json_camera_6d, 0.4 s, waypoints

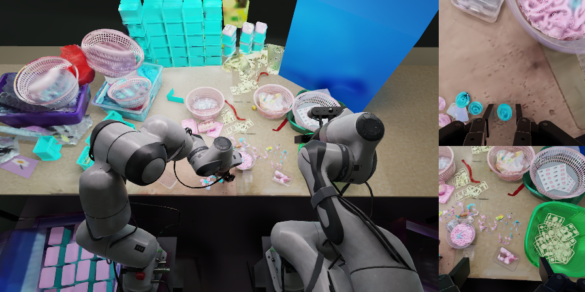R 339 -18 908, -3 7 100, 100 -2 3, 88. L 9 170 1225, -1 52 86, 89 39 -23, 31. Camera 1146, 0 -52 -85
{"right": {"position": [0.339, -0.018, 0.908], "rotation": [-0.020, -0.997, 0.071, 0.999, -0.018, 0.028], "gripper": 0.088}, "left": {"position": [0.009, 0.170, 1.225], "rotation": [0.452, -0.763, 0.462, 0.892, 0.390, -0.229], "gripper": 0.031}}

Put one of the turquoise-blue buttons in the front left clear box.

{"right": {"position": [0.339, -0.018, 0.908], "rotation": [-0.020, -0.997, 0.071, 0.999, -0.018, 0.028], "gripper": 0.088}, "left": {"position": [0.009, 0.171, 1.224], "rotation": [0.454, -0.760, 0.466, 0.891, 0.388, -0.235], "gripper": 0.005}}
